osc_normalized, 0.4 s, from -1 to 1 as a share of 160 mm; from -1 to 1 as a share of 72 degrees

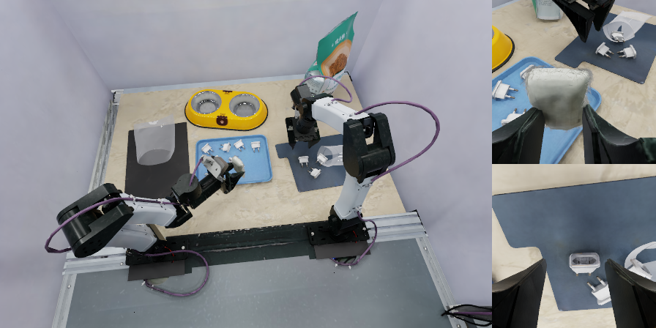R 333 -238 61, 22 -2 -97, -1 -100 2, 60. L 212 15 140, 60 -80 -2, -80 -60 0, 34. Camera -190 12 889, 49 -3 -87, -10 -99 -2

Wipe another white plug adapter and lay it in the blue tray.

[-0.010, -0.024, -0.011, -0.005, 0.014, -0.005, -0.42, 0.000, 0.000, 0.000, 0.000, 0.000, 0.000, 1.00]
